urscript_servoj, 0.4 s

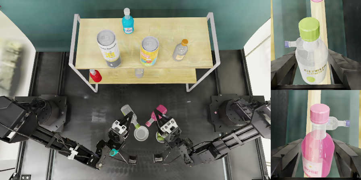R joints 35 10 33 94 -83 -134, -29 -76 208, 78 61 -14, 14 4 99, 37. L joints -32 16 21 -94 -82 141, -34 24 219, 80 -58 -15, -15 6 -99, 35. Camera -117 -4 894, 27 2 -96, 0 -100 -2
servoj([0.6146, 0.1722, 0.5832, 1.6422, -1.4479, -2.3337]) # right
rq_move(117) # right
servoj([-0.5512, 0.2809, 0.3602, -1.6425, -1.4242, 2.4680]) # left
rq_move(125) # left

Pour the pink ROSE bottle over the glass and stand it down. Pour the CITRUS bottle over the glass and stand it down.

servoj([0.6471, 0.1895, 0.5691, 1.6384, -1.4369, -2.4963]) # right
rq_move(255) # right
servoj([-0.5561, 0.2973, 0.3840, -1.5948, -1.3973, 2.6020]) # left
rq_move(255) # left
